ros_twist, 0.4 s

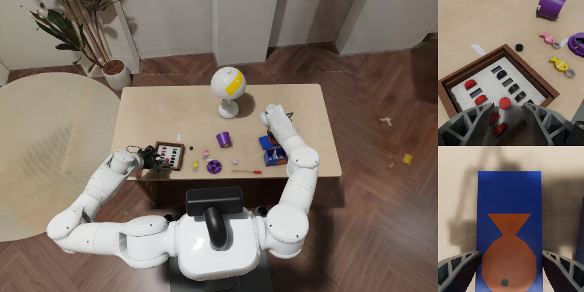R 548 -343 22, 7 -25 -97, -97 -25 -1, 67. L 443 249 74, 41 -51 -76, -76 -65 2, 32. Camera -133 0 1251, 47 -3 -88, -6 -100 0

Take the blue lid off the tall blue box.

right_twist: {linear: {x: 0.001, y: -0.002, z: -0.009}, angular: {x: -0.01, y: 0.00, z: 0.00}}
right_gripper: {position: 0.057}
left_twist: {linear: {x: 0.015, y: -0.008, z: -0.041}, angular: {x: -0.07, y: -0.11, z: -0.19}}
left_gripper: {position: 0.031}
